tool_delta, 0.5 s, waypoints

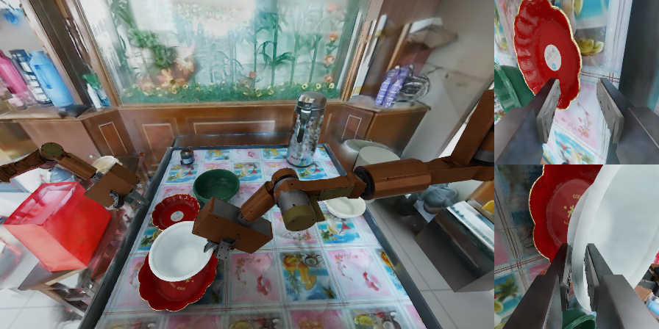R -91 473 257, -57 82 -1, -82 -57 0, 8. L -361 531 449, 62 78 0, -78 62 -1, 27. Base. Camera 597, 0 62 78, 100 0 0

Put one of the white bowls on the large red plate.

R506497546500500499498 L500500500500500500499 B500500502
